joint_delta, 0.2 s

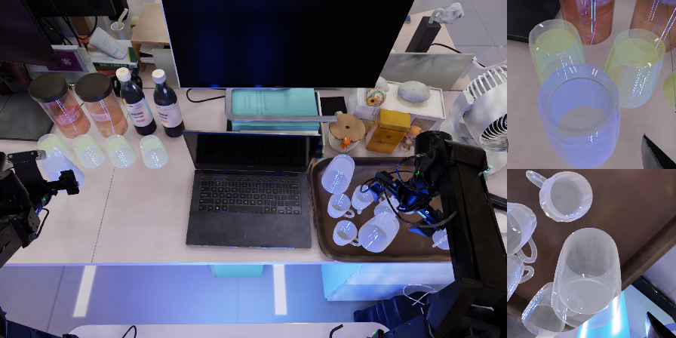R joints -14 93 84 -77 -2 34, 296 -369 145, 3 0 -100, -74 -67 -2, 87. L joints 25 92 45 15 12 8, 416 455 99, 83 15 -54, 18 -98 0, 85. Camera -4 -29 847, 51 -3 -86, -1 -100 2

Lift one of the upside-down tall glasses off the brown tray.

R499502498475504504499 L502499499493505502499
